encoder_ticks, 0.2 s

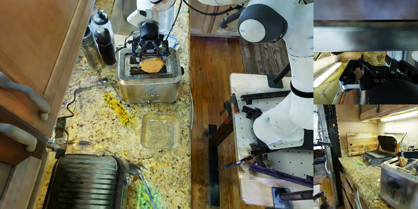R joints -32 39 -3 -81 55 62 -134, 551 -113 233, -14 96 -24, -99 -13 3, 78. Camera 494 360 850, 3 -45 -89, -100 -8 0
1680,2488,2008,1131,2675,2748,521,78

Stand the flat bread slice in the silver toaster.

1689,2500,2004,1134,2654,2785,487,79
